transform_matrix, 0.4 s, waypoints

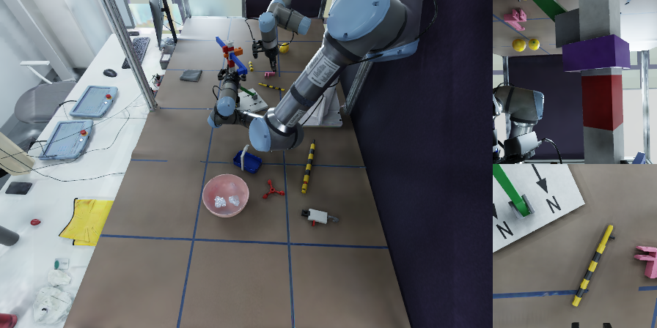R 257 -159 183, -20 -23 -95, 6 -97 22, 25. L 475 -5 286, -5 -100 0, 100 -5 -1, 57. Camera 360 1117 1016, 3 -58 -82, -100 -4 -2
right matrix: 0.978 0.060 -0.198 0.257 0.014 -0.974 -0.227 -0.159 -0.207 0.219 -0.953 0.183; gripper: 0.025
left matrix: -0.006 0.999 -0.050 0.475 0.002 -0.050 -0.999 -0.005 -1.000 -0.006 -0.002 0.286; gripper: 0.057

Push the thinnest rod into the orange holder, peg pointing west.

right matrix: 0.930 -0.359 0.080 0.245 -0.356 -0.933 -0.050 -0.211 0.093 0.019 -0.996 0.085
